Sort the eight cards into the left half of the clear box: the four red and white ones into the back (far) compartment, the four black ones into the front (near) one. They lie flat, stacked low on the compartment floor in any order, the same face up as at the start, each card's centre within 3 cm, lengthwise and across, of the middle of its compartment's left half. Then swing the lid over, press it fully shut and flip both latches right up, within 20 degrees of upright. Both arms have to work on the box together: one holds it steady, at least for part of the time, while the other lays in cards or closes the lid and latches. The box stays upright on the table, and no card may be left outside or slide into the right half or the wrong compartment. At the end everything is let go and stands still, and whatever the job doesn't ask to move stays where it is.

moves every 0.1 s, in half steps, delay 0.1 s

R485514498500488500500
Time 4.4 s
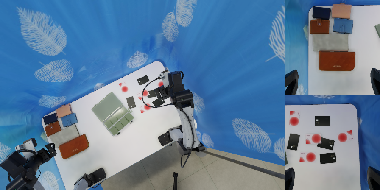C577 R527722313479588543590500544098 L368722231478588542589500546098

R472528497500478500500
R437556493500454500500
R408572487502432504500
R385590479502412504500
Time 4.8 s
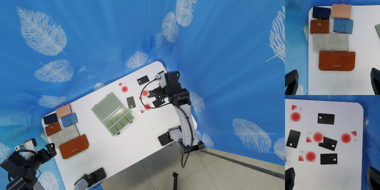C577 R522730314475589539584500555098 L368722231478588542589500546098

R375596472501402505500
R367602470500394504500
R366610472498392503500
R366616472498390503500
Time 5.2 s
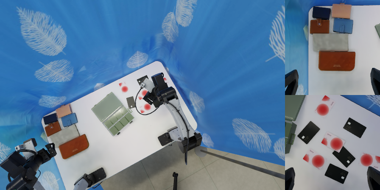C577 R503748312460589522549501587098 L368722231478588542589500546098

R367614470500390504500
R378608470500398507500
R390606470500404507500
R425596477502432508500
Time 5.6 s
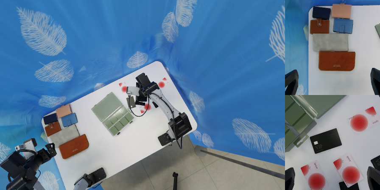C577 R484770309457590495498505600098 L368722231478588542589500546098

R451586485505454512500
R474558489505474512500
R488548481499484506500
R489530484497490505500
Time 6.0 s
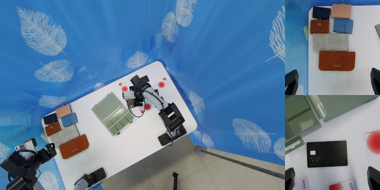C577 R477784308457589487476502597098 L368722231478588542589500546098

R488518486497492505500
R488510488497494505500
R488506488497494505500
R487502490497496505500
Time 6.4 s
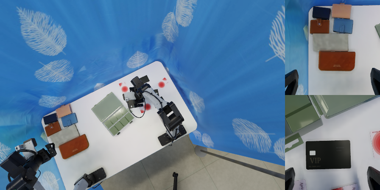C577 R478787307457589487474502597098 L368722231478588542589500546098

R487502490497496505500
R487502490497496505500
R487502490497496505500
R489500491
R492500493
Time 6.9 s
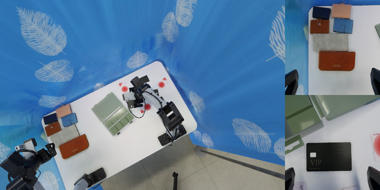C577 R477788306455588486474502596098 L368722231478588542589500546098

R495500497
hold
hold
hold
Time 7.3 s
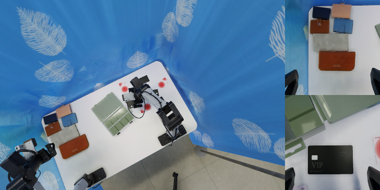C577 R476788306455588484473503596098 L368722231478588542589500546098

hold
R498518499
R497538498503500499500
R500554493
R502560492
R505550496
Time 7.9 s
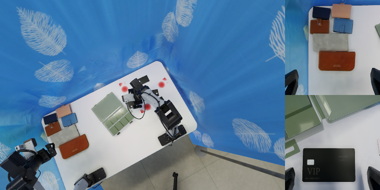C577 R475794305454587486471501596098 L368722231478588542589500546098

R505540499
R504522500
R504512500
R507514500
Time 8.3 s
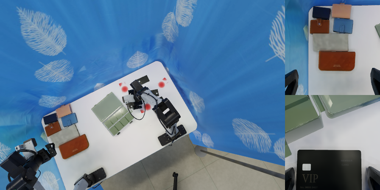C577 R474798305453587485471501596098 L368722231478588542589500546098

R507514500
R507514500500502496495
R507514500501502494495
R509514501501502494494
R511514502501504494494
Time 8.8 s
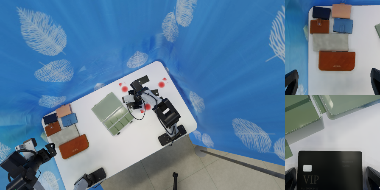C577 R474798305452586485471501596094 L368722231478588542589500546098

R510500503502504492494
R511486504502504492494
R509470505502502492494
R507456509503502495494
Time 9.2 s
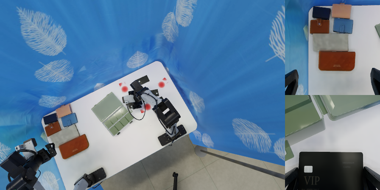C577 R474798304452587484471502596086 L368722231478588542589500546098

R503458511506504497494
R497460517509502501495
R494462518510502503495
R493460517509502505507
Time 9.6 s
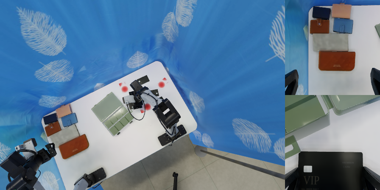C577 R476798303456588483471505596084 L368722231478588542589500546098

R492460518509502505500
R493462517509502505500
R489464519509502505500
R491472516506502506500
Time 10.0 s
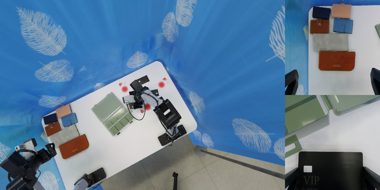C577 R476796304456588484471503596084 L368722231478588542589500546098

R495486509
R499496502
hold
hold
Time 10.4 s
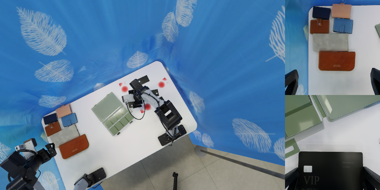C577 R475793305455588487472500596084 L368722231478588542589500546098

R500480500
R500460500
R494416499502504501500
R488384497504508500500
R464396463508534491500
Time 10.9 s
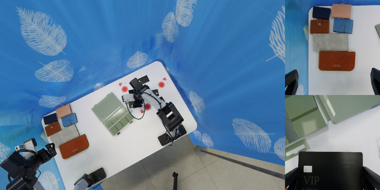C577 R476785304456589485473503596084 L368722231478588542589500546098

R444428425509560477500
R439472390499586462500
R447498390494608455500
R448508400491622453500
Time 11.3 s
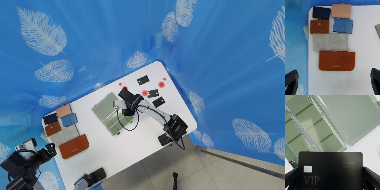C577 R466771288464593495493502600084 L368722231478588542589500546098

R440508409493630456500
R441524414489626459500
R442532417489620463500
R461558444494594475500
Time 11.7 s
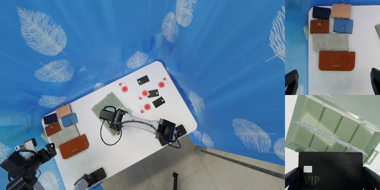C577 R456769268489599501545505589084 L368722231478588542589500546098

R475584467498566487500
R499584490502540489500
R513580498501522487500
R517568498502510485500
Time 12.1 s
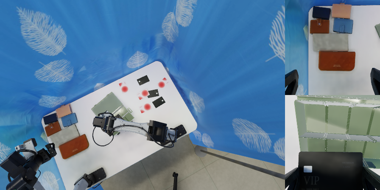C577 R451776262493600500572505569084 L368722231478588542589500546098

R517560498503504488500
R516552500503502488500
R516546500503500488500
R514540499503498488500
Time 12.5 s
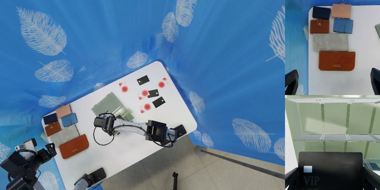C577 R451779261493600500574505567084 L368722231478588542589500546098

R514540499503498488500
R514540499503498488500
R514540499503498488500
R512534500503498490500
R506520501503498495500
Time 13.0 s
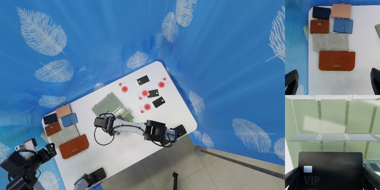C577 R453782261497600500574502567084 L368722231478588542589500546098

R502508501
hold
hold
hold
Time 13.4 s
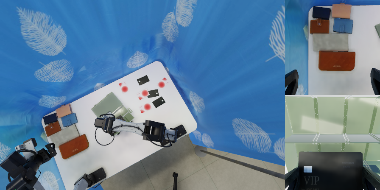C577 R453784261498600501574500567084 L368722231478588542589500546098

hold
R496510495
R492520493
R492530493
R493536496
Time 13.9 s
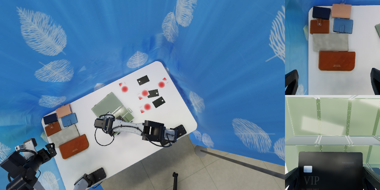C577 R452786261498600501574501568084 L368722231478588542589500546098

R495538501
R495538501
R497530501
R499522502
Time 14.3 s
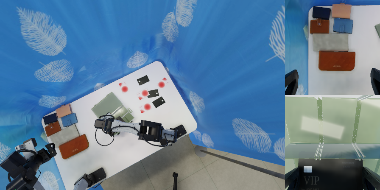C577 R451792261498600501573501568084 L368722231478588542589500546098

R499510502
hold
hold
hold
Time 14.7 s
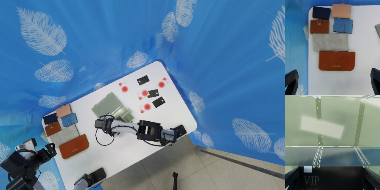C577 R451794261498600501573500568084 L368722231478588542589500546098

R502500501500502500514
R502500501500502500507
R502498501
hold
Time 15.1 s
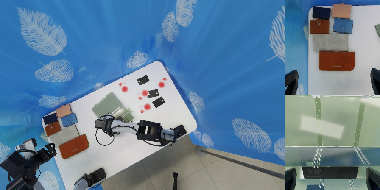C577 R451794261499600501574500568093 L368722231478588542589500546098

R499476502
R499456502
R504414509
R502374517503504511500
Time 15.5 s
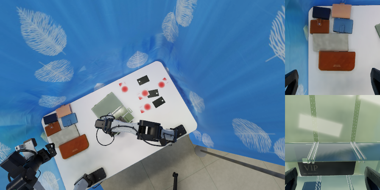C577 R453793260503600501574498568091 L368722231478588542589500546098

R538376550513512522506
R571390581520518533506
R620426608527526530500
R641458616530528524500
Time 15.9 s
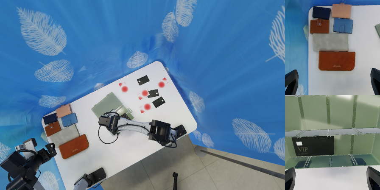C577 R462779267495600505578500562097 L368722231478588542589500546098

R649474613531524518500
R650476612531522514500
R639482603531520514500
R628494594531516511500
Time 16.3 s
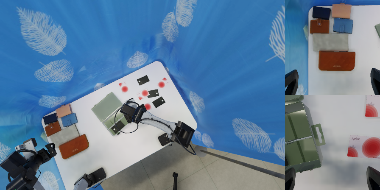C577 R486777285486597522589502546097 L368722231478588542589500546098

R592526561522506506500
R559554530514498499500
R531556507505494496500
R519540500502494497500
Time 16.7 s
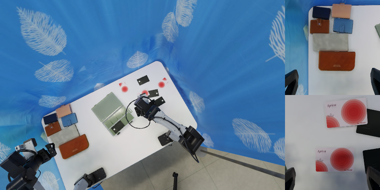C577 R500783295484593533592502539097 L368722231478588542589500546098

R509520505
R507514504
R507506504
R505502503
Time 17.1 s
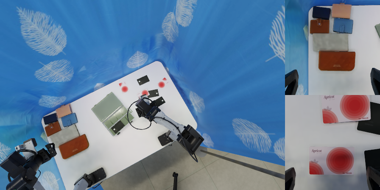C577 R501788294484593533591501541097 L368722231478588542589500546098

R504498505
R504498505
R504498505
R504498505
R502496504
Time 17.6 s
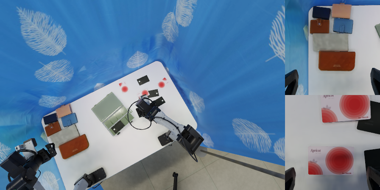C577 R501788294484593533591501541097 L368722231478588542589500546098

R501496503
R499496502
R499496502
hold
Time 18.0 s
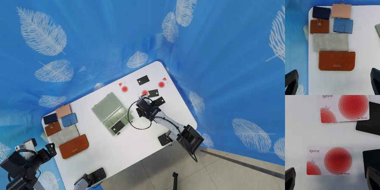C577 R502788295484593533591500542097 L368722231478588542589500546098

hold
hold
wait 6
R498518499499502502500
R497536498499504502500
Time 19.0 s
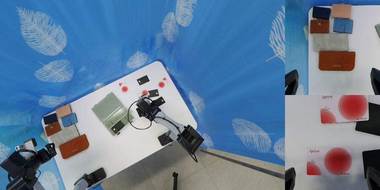C577 R501788295484592534591501542097 L368722231478588542589500546098

R500556493
R505572487493506496500
R508566486494504494500
R511556486494504494500
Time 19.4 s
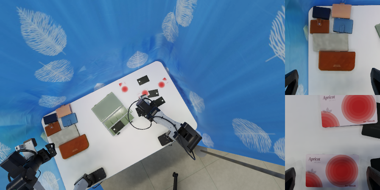C577 R500794296481591536591503540097 L368722231478588542589500546098

R509536489494504494500
R509524489494502494500
R505516491496502495500
R505516491
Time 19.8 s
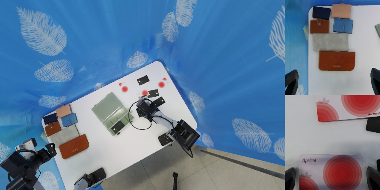C577 R501798296482592535592502540097 L368722231478588542589500546098

R505516491496502495495
R505516491496502495495
R505514491498502496494
R503514490497500498494
R502498489495500497494
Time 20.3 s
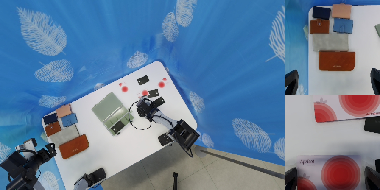C577 R501798296484592536592501539090 L368722231478588542589500546098

R502484489495500497494
R498468492496498500494
R493454496499498502494
R485456505503498506494
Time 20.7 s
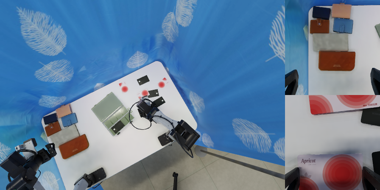C577 R504798294487594532593500538084 L368722231478588542589500546098

R477460515507498509495
R477468515507498509507
R481472512508498507500
R481472512508498507500
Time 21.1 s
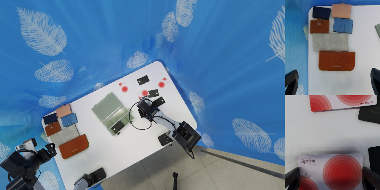C577 R504796293487594532593500538084 L368722231478588542589500546098

R481472512506498506500
R484476511506498506500
R490486506
R497496501
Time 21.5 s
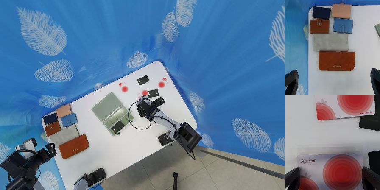C577 R502793295485593534592501538084 L368722231478588542589500546098

hold
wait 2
R497480501
R497460501
R475422495497496498500
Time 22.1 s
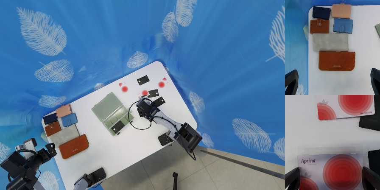C577 R502792294485593533592501539084 L368722231478588542589500546098

R454396491494494499500
R404404478488488497500
R368428464478486494500
R346474446469482486500
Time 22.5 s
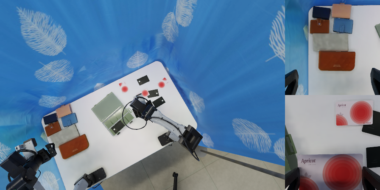C577 R492775291486595528589500546084 L368722231478588542589500546098

R340500440466484482500
R338508437466484482500
R335510437465484481500
R343514440467484481500
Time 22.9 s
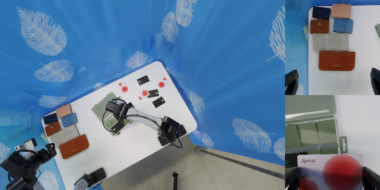C577 R464770282494599510581499558084 L368722231478588542589500546098

R351522442469484482500
R396556455478488487500
R437586470483494493500
R482582483488498493500
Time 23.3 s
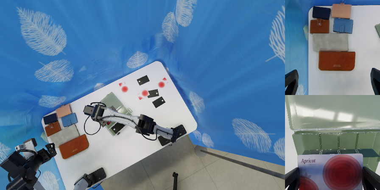C577 R442773274503600497575499566084 L368722231478588542589500546098

R495566492491500495500
R509554493493500491500
R516550493494500490500
R513542494496500491500
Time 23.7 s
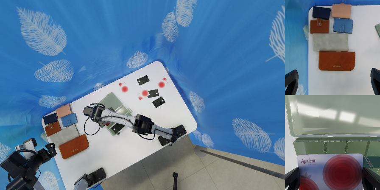C577 R440780273503600495575501566084 L368722231478588542589500546098

R515536495496500491500
R512530495495500492500
R512528495495500492500
R512528495495500492500
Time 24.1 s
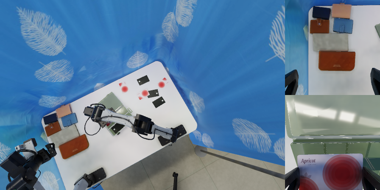C577 R440781273503600495575501566084 L368722231478588542589500546098

R512528495495500492500
R509524496497500494500
R505518499
R504514500
